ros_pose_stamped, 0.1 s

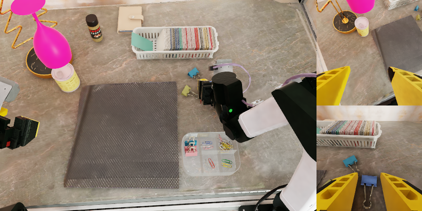R 393 -194 26, 86 2 -51, 2 -100 0, 46. L 235 304 166, 52 -25 -82, -42 -91 1, 80. Camera -21 -11 703, 45 -1 -89, -5 -100 -1
right_pose: {position: {x: 0.3927, y: -0.1944, z: 0.0256}, orientation: {x: -0.870, y: -0.008, z: -0.493, w: 0.005}}
right_gripper: {position: 0.0462}
left_pose: {position: {x: 0.2348, y: 0.3039, z: 0.1657}, orientation: {x: 0.931, y: -0.204, z: 0.294, w: 0.068}}
left_gripper: {position: 0.0796}

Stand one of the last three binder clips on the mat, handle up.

right_pose: {position: {x: 0.3855, y: -0.1962, z: 0.0139}, orientation: {x: -0.873, y: -0.003, z: -0.488, w: 0.005}}
right_gripper: {position: 0.0461}
left_pose: {position: {x: 0.2347, y: 0.3039, z: 0.1655}, orientation: {x: 0.931, y: -0.204, z: 0.293, w: 0.069}}
left_gripper: {position: 0.0797}
